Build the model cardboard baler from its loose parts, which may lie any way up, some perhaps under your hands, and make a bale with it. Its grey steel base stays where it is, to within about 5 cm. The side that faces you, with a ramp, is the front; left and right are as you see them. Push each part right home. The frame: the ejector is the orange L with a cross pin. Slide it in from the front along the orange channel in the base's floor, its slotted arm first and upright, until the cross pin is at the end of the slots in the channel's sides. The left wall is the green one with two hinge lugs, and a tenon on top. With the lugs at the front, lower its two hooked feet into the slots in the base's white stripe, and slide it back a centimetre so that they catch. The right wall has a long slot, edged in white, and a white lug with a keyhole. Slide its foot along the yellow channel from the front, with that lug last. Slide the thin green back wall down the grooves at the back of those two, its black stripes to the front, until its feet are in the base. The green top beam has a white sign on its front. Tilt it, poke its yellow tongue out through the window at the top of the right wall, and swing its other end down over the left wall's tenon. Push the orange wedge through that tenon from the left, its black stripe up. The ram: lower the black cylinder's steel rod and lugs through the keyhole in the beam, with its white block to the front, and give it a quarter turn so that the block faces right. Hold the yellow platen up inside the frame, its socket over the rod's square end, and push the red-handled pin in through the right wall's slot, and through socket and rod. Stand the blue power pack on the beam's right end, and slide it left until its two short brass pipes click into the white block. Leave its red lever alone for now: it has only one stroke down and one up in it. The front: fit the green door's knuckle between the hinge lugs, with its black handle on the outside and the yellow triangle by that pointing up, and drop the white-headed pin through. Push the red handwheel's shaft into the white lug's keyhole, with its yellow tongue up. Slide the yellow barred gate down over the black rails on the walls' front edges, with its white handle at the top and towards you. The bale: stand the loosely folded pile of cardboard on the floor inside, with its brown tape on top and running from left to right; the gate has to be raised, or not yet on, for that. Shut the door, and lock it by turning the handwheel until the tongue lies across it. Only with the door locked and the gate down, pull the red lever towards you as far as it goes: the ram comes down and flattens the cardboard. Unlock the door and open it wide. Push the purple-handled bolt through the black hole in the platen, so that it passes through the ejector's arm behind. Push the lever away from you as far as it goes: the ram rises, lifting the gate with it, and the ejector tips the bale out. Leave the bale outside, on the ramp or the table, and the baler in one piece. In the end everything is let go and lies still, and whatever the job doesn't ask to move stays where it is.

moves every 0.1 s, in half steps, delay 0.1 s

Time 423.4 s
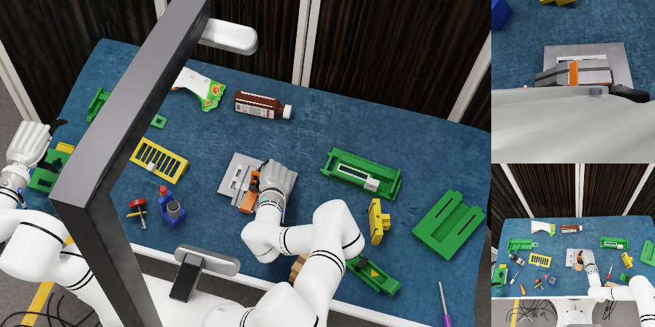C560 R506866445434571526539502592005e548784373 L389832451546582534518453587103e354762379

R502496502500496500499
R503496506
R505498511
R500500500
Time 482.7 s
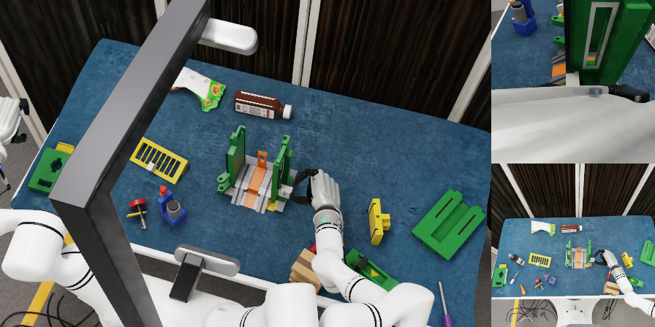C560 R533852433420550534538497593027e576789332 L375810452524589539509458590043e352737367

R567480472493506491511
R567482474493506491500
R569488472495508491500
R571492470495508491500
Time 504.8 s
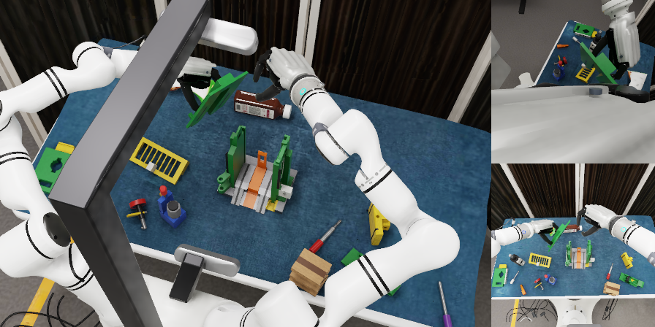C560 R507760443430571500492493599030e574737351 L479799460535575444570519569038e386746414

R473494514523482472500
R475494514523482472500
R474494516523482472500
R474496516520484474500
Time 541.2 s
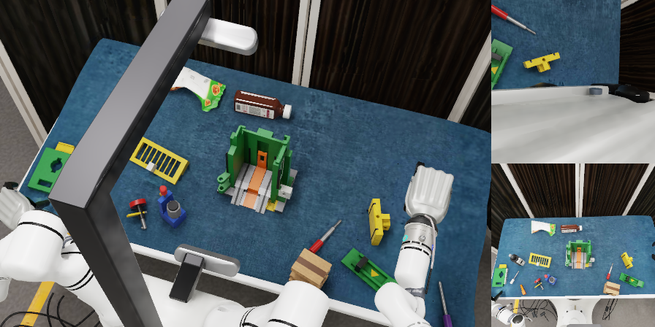C560 R592807410485584552528453584038e579759295 L365866436521565573411481542083e372802361

hold
L505510511
L508518521
L510520525
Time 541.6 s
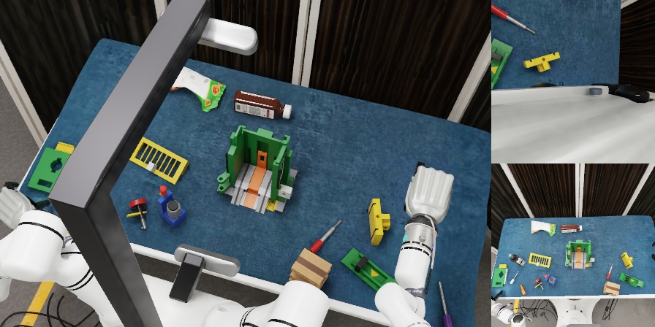C560 R592807410486584552528453584038e579759294 L365867437521566572411481542083e373803362

L506518521
L505514516
L505512514
L505510512e510502523
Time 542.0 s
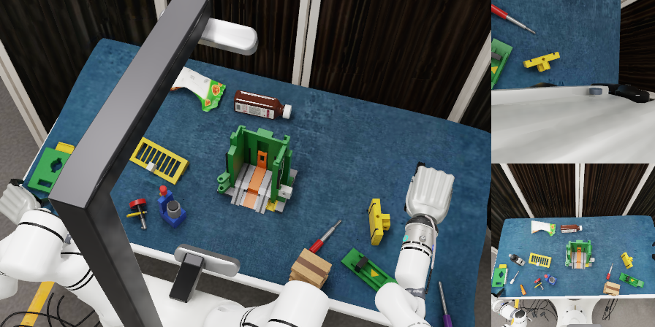C560 R592807410486584552528453584038e579759294 L366870441521566572411481543083e376805365

L505510512e508502525
L505508512
L501508510
L503506506500498498461
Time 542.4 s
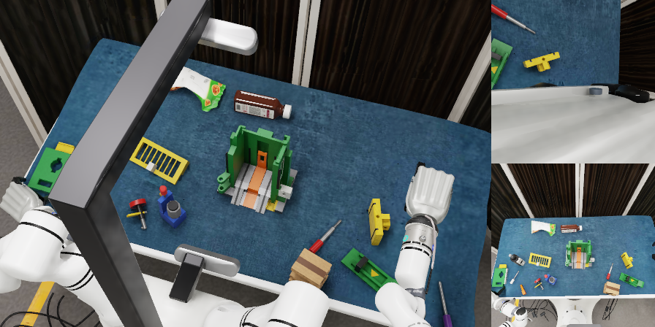C560 R592807410486584552528453584038e579759294 L367872443521565573411481542083e378805368

L504506504500498498461
L504504500500500498482
L502502500500500500481
L502502500498500500481
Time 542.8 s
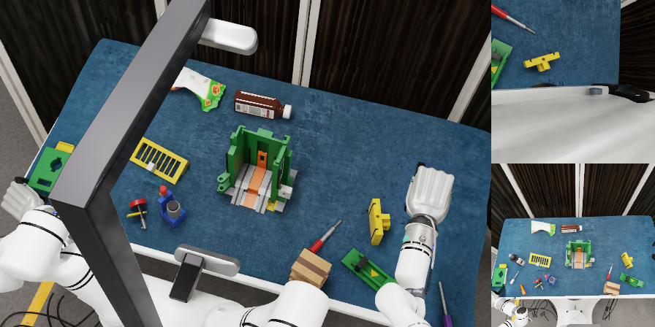C560 R592807410486584552528453584038e579759294 L367872444520565573411481541071e379806369

hold
hold
hold
L502504500
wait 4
R500498502497504510493 L502474498
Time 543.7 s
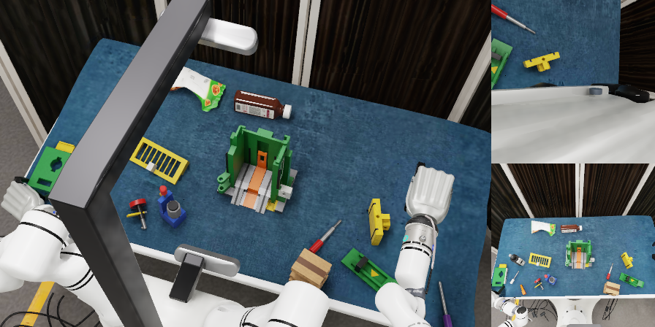C560 R592807410486584552528453584038e579758295 L367872444520565573411481541071e378805369

R500498504496506520493 L502446498
R491494509496506522500 L486424505500508502490
R489494509494508522500 L469418511497514506490
R487492511494508524500 L463418511493518505490
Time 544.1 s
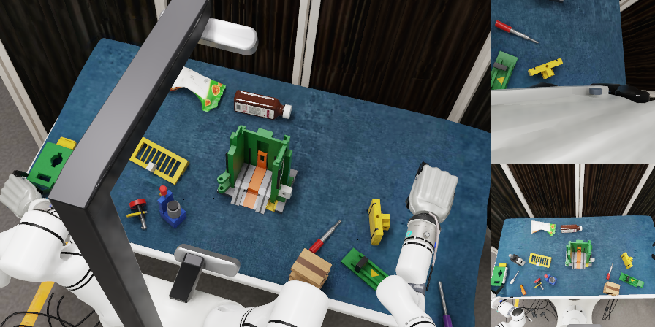C560 R592807411477583551538460583037e580755297 L367863444524568569413483546071e372800369

R491496507497504514500 L479450508498512504490
R489496507497504512500 L483448512498512504490
R485496509496506518500 L488438519494518503490
R483494510496508522500 L479416528493520505490
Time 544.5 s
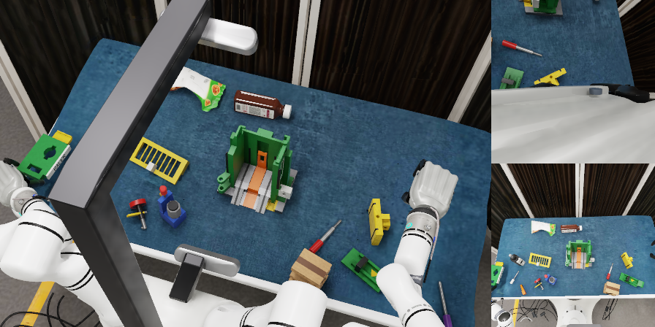C560 R590807412469581550547468582037e581749300 L364853446530572562419485557071e362789368

R487496507497504516500 L484442521496512504490
R485496509497504516500 L498444524498514504490
R481496510494506520500 L507438529494520503490
R475494512494508522500 L508420541495524506490
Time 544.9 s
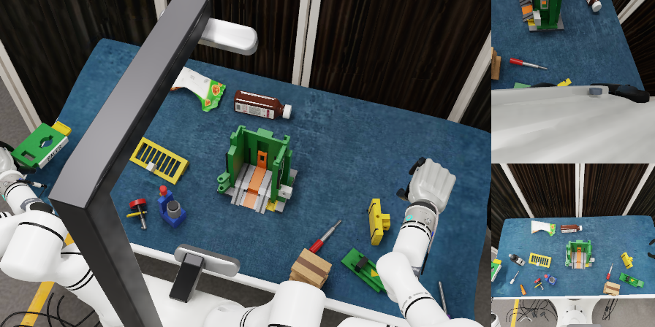C560 R588806414460577549555477580037e581744304 L363843450535577554427487567071e355775370

R483496506497504514500 L503444528500514504490
R481496506497504514500 L516450528500516504490
R477498508494508520500 L527448531496520504490
R471494511494508524500 L534430545497526506490
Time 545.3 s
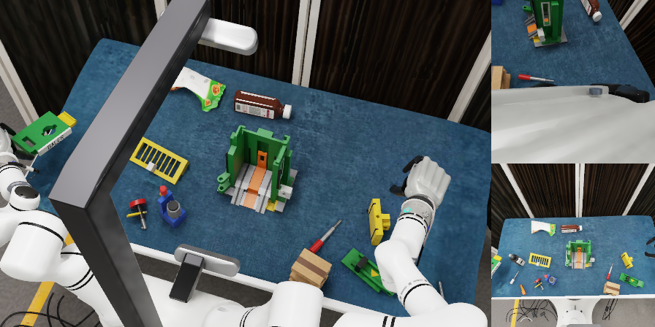C560 R584806415453573549561487578037e581739309 L366833455540580545436489576071e352761372

R481496508497504514500 L519452530500516504490
R481496506497504512500 L526460526499516506490
R475496508494506520500 L540458528497520506490
R467494509494508524500 L552444541499526506490
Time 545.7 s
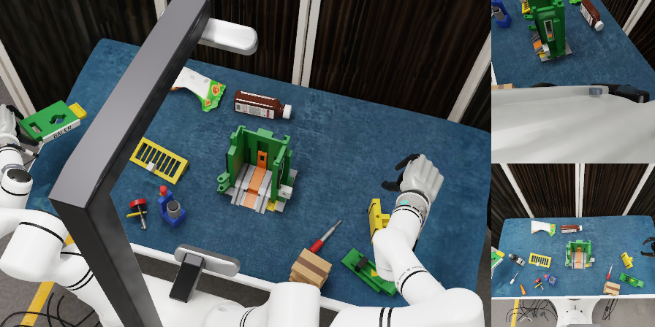C560 R580805417446568550566498575036e580734313 L372825460543582537447490584071e352750376

R479494508497504514500 L532460527502516504490
R479496506497504512500 L536468523499514506490
R471496505494506518500 L550468525497518508490e520460528
R465494509494508522500 L567456532499526506490
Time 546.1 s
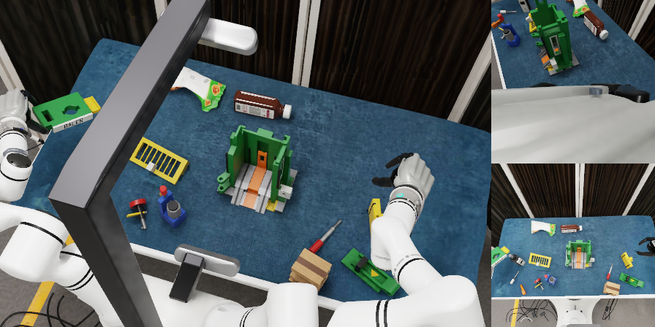C560 R575804418440562550569508572036e578730316 L380819465544585529459490591071e355742379

R477494508497506514500 L540470520501518506490
R477496506497506514500 L541476518499514506490
R471496505494508520500 L554474519499518508490
R463494509494508524500e484472523 L572468525499524506490
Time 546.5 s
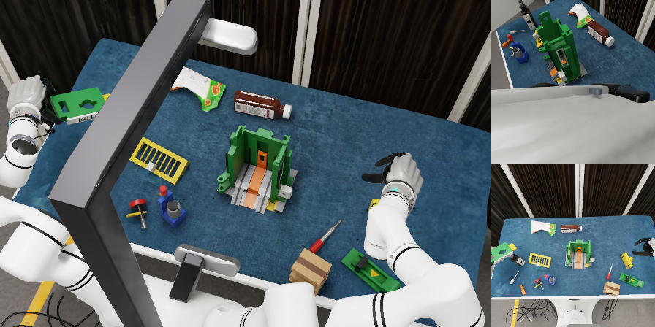C560 R569804419434555551570520568036e577726320 L390814469544587521472491596071e358736384

R473494508497504514500 L547476518502516504490
R473494506497504512500 L547478516502514504490
R465496505494506518500 L555480513499518508490
R459494508494508522500 L573478515499522508490
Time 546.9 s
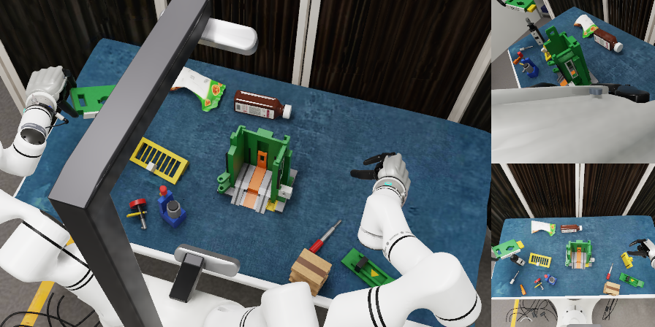C560 R562803421430548553570531564036e575723323 L402811471543589514486492599071e362733388

R471494507497506516500 L547484512499514506490
R471496505495506514500 L547486508499514506490
R465496505494508518500 L556488507499518508490
R455494506494508522500 L576486507499522506490
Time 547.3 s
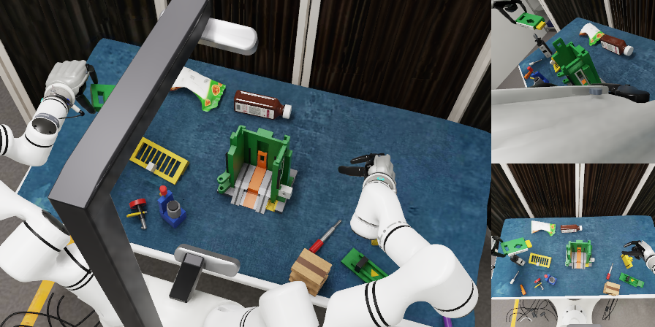C560 R556803422427541555568543559036e574722326 L414809473540591506499494600071e366730393

R469496505497504514500 L550488507500514504490
R465498505497504514500 L548492502499512506490
R457498506494508520500 L556496501499516508490
R449496507494508524500 L574492501499520508490
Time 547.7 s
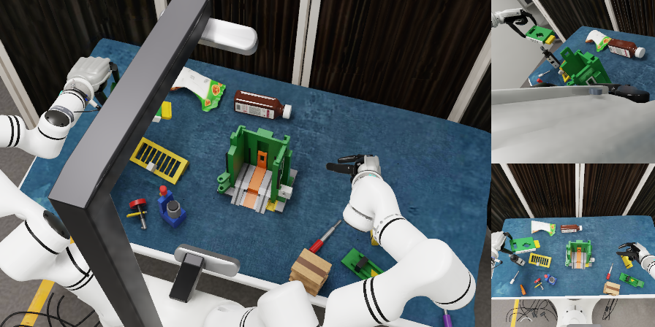C560 R549802423425533557565553554036e573721329 L425808473536593500511496599071e371729397

R465496505497504516500 L550494501500514504490e528488521
R466500503495506516500 L550496499498514504490
R457500506494508520500 L556498497497518510490
R445498507494508522500 L575496493497520508490
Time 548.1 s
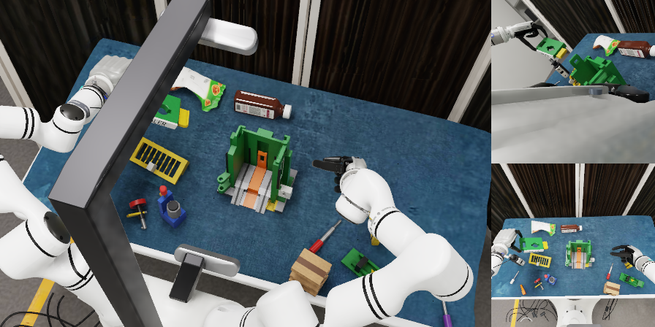C560 R541802424425525561560564548036e573722332 L437808472531595494523499597071e377727402

R464498503495504514500 L553498495500514504490
R453500504494506518500 L547502494499514506490
R439502506492512525500 L553504493497518510490
R444502503494506522500 L553500491497516506490
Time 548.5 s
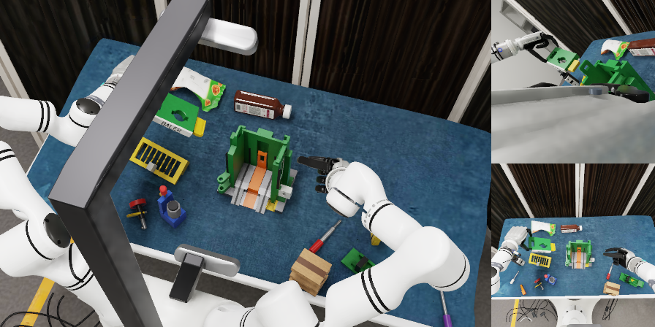C560 R532802425426517565553574542036e573723336 L448808470525596488535503594071e383726406

R445504505494506522500 L539500494498512504490
R437506506491510527500 L526504496497512506490
R445504503494506522500 L520502496500508504490
R447506503494508522500 L516500497500506502490
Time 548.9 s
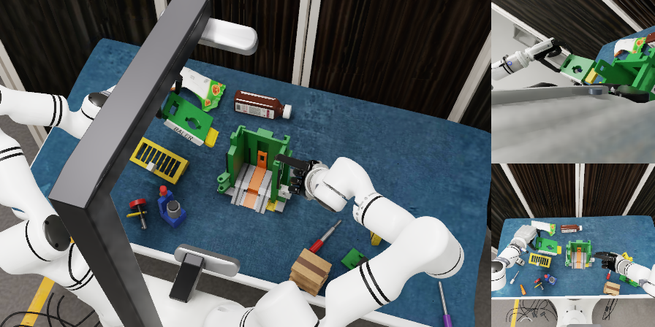C560 R520803426428507569542584535036e573727342 L457809467520597483544507589071e388725408

R435510504491512527500 L510502499500508504490
R446508501492504519500 L508500501
R445510503492504519500 L502498504
R439512508491514527500 L497498506
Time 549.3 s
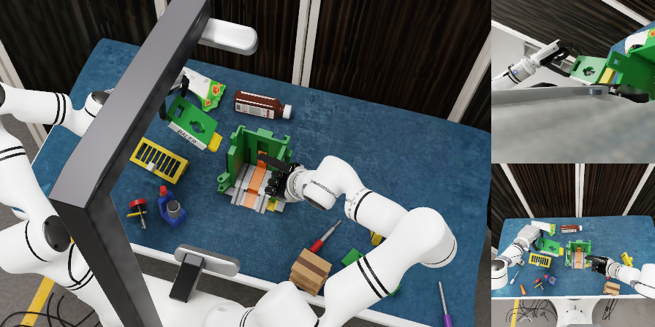C560 R510804427433500574530592527036e573731347 L459810466517597481549508587071e389725409

R450510501494506520500 L498498504
R450514499494504520500 L498498504
R443520507489512527500 L498498504
R427524505489512533500 L498498504
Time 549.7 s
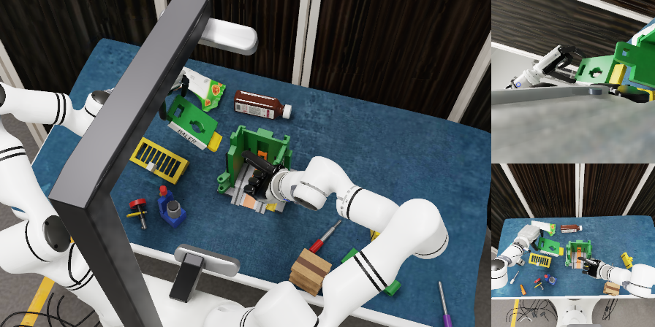C560 R500806429441493580515597520036e572736353 L459810466517597481548508587071e389725409

R433524508489514533500 L498498504
R435528508489514533500 L498496504
R437528510489514533500 L498496504
R441528511491514533500 L498498504
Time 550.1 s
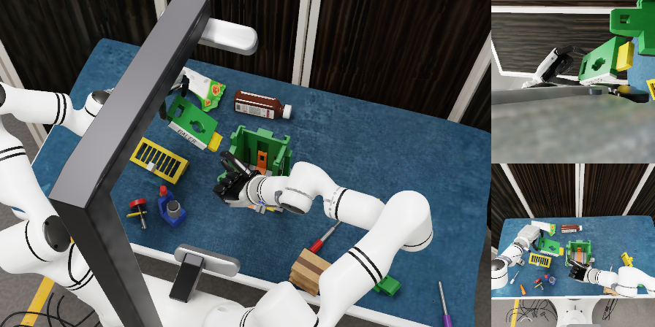C560 R487811431454486588493599512036e570748361 L459810466517597481549508587071e389725409

R447530511491516533500e490590519 L498498504
R453532512489516533500 L496498504
R457530514489516535500 L496498504
R464526519491518533500 L496498504
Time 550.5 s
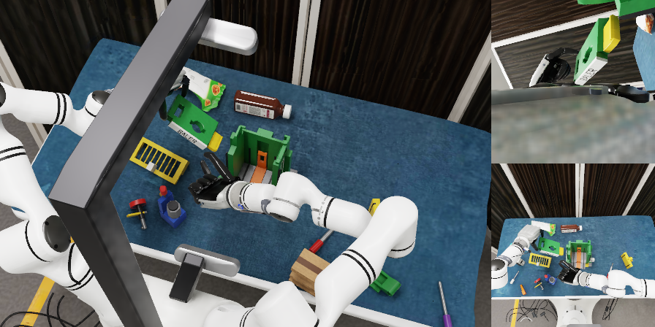C560 R477817434469484593470595507036e568764364 L459810466517597481549508587071e389725409

R470522517491516529500 L498498504
R479514510494508520500 L498498504
R487510513494508518500 L498498504
R491508515494510520500 L498498504
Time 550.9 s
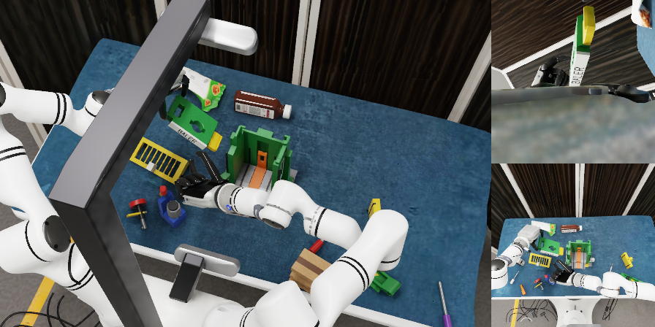C560 R472820437481484597454589505036e565777364 L459810467517597481548508587071e389725409

R493506511497508514500
R497502510499504506500
R499500512
R497498516
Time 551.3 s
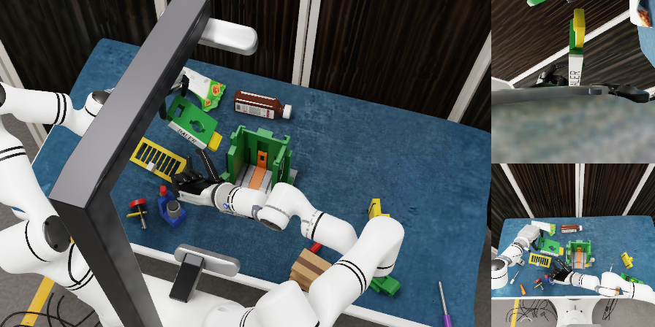C560 R472821440487485598447585506036e563781363 L459810467517597481548508587071e389725409

R495496514500498502500
R495496514
R499500510
hold
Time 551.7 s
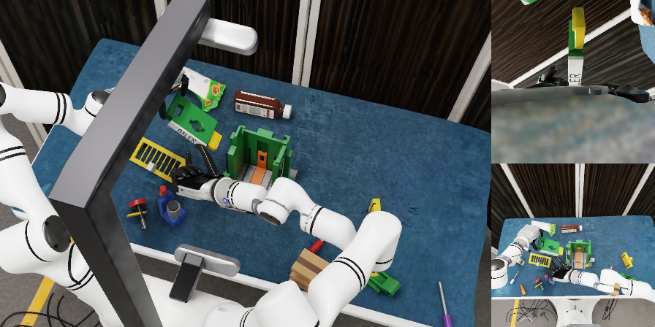C560 R471821442487485598446584505036e563779365 L459809467517597482548508587071e389725409

hold
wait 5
R499500512500502502500
R498502526502502504500
R493500530
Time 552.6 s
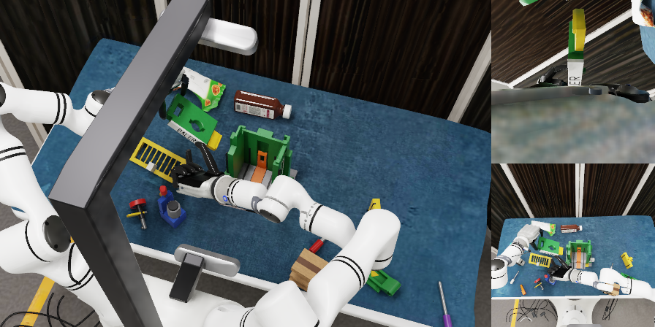C560 R471821444487485598446584506036e562779366 L459809467517597482548508587071e389725409

R492500523
R492498517
R497498516
R499498516
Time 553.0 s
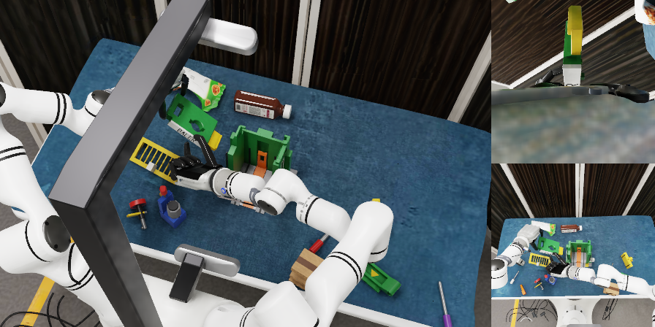C560 R470821449487484598445583506036e560777369 L459809467517597482548508587071e389725409

R499498514
R499498514
R499498514
R499498510500502502466
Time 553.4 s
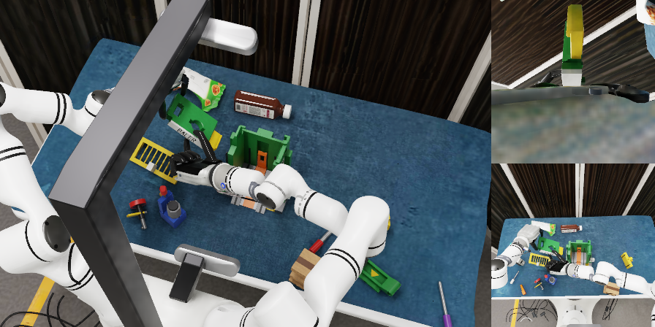C560 R470820452487484598445583506036e558775370 L459809467517597482548508587071e389725409

R500500502500502502466
R498502498500500500484
R498502498500500500484
R498502498500500500484
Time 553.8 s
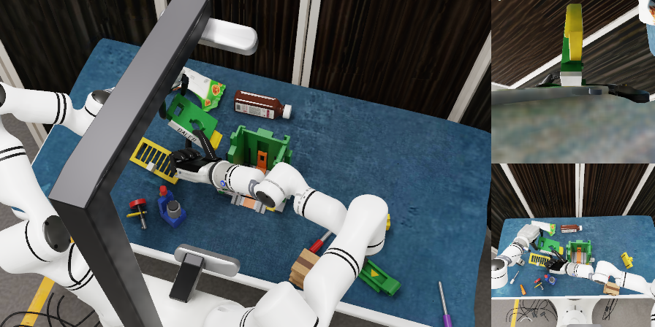C560 R470820453488484598445583507020e558775371 L459809467517597482548508587071e389725409

hold
hold
hold
hold
hold
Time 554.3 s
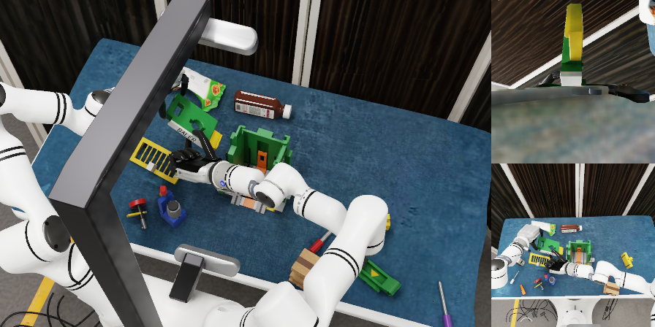C560 R470820453488483598445583507020e558775371 L459809467517597482548508587071e389725409

hold
L500500498500500500518
L500500500500500500518
L500500500500500500513
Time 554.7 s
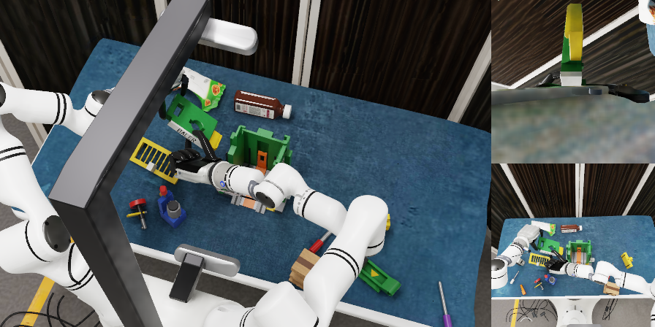C560 R470821453488484598445583507019e558775371 L459809467517597482548508587074e389725409

R500496502500500502486 L500500500500500500505
R500494502500500502486
R502496502500500500486
R502496504 L500490502
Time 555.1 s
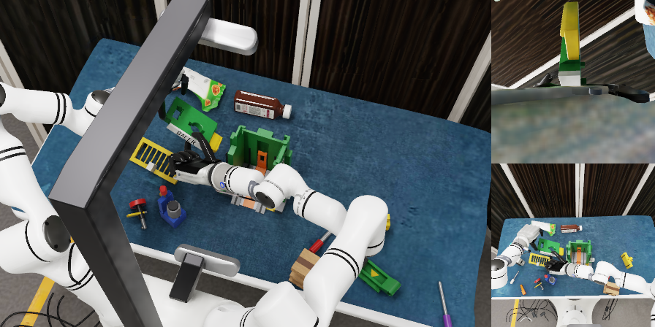C560 R469821452488485598444583506018e558775371 L459809467517597482548508587077e389724408

R502496504 L498478504
R503468506497502494490 L493458507
R507438511491506487490 L489448509
R515414507497502490490 L479456514504492500500
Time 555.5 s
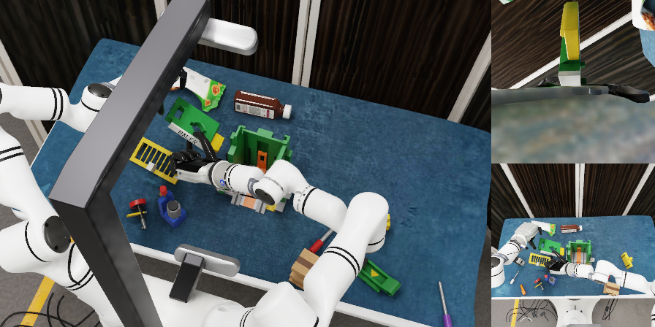C560 R470819452490489599447584503018e558771371 L458804468517597482548508587077e389721406

R526418498499500494490 L468470515506484501500
R539430494494504497490 L461480514508482505500
R522450496 L477486510506488503500
R533468487504498502490 L465494509506488503500
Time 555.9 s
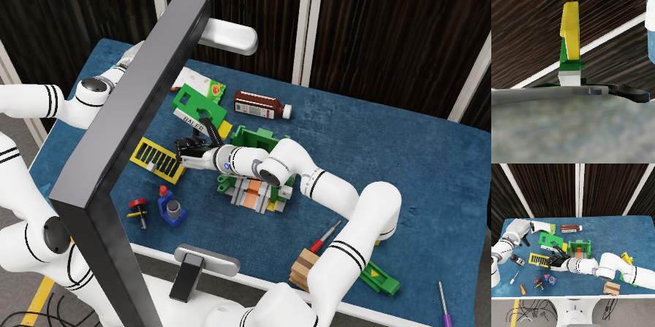C560 R475805452491493599450586501018e562760371 L451798471517598488539505592077e388716402

R551478473505496507490 L443498513508484503500
R571476472505502511490 L424498517510480505500
R548482484503504508490 L451500512506488503500
R543508490508502503490e528532460 L453502508504490502500
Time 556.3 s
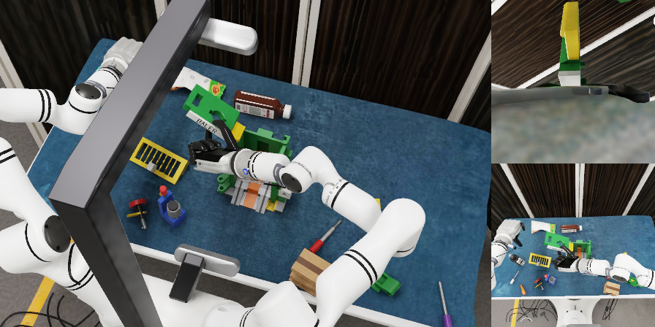C560 R484801447489490599446584503018e570761362 L441797474516599495529501596077e386716400

R545526488512498499490e528548452 L441502509506488503500
R560542483510500499490 L425502511508484505500
R539526490506502503490 L451504508506490503500
R524530502504504496490 L451506506506492503500
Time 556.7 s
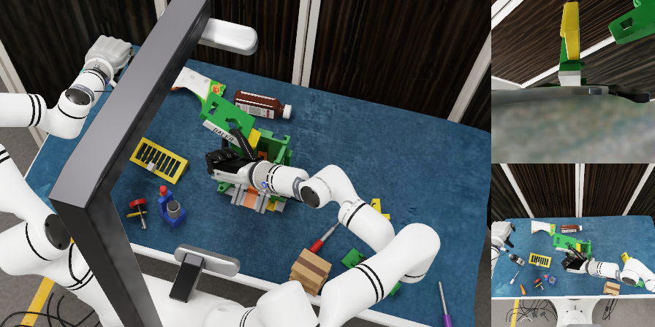C560 R493806444487483598447585508018e575768354 L430797476514599500522497598077e382716398

R515538509507502489490 L437506506506490503500
R517550510508502483490 L421506509508486505500
R511530507505502488490 L449506505504492504500
R507520507505502490490 L450508501504494504500
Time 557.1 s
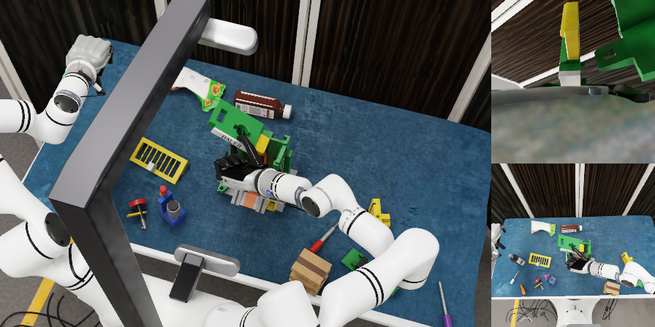C560 R497814445488480597454588512018e575771353 L419797478512599506515492599077e378717396

R507520509505502492490 L439506504508494503500
R507526507505500488490 L421510505510490505500
R505516507503500492490 L448508501506494503500
R510508501 L450508497506496503500
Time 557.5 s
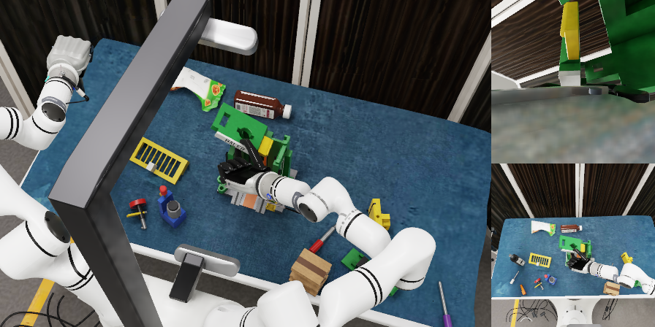C560 R498818446488479597460590515018e574772353 L407798479510599512511487599077e374718393

R512506497 L440510496508496505500
R520508496 L422512499510494505500
R516504499 L448510499506496503500
R510500503 L449514487508500503500
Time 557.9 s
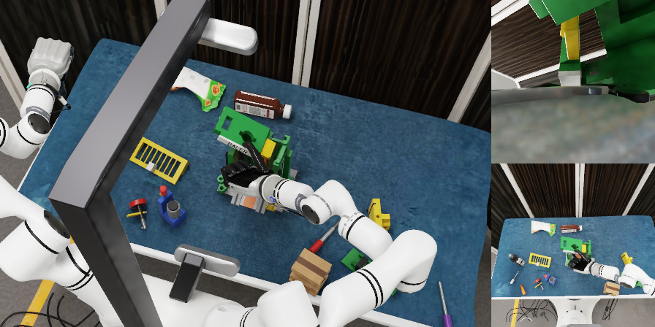C560 R500820445487479597460591514018e575772352 L395799479507598518508482598077e370721390

R504496504 L446514479514502501500
R504498504 L427524469514500503500e465526471
R504498502 L456516480508500503500e482514482
R504498502 L463520466506502501500
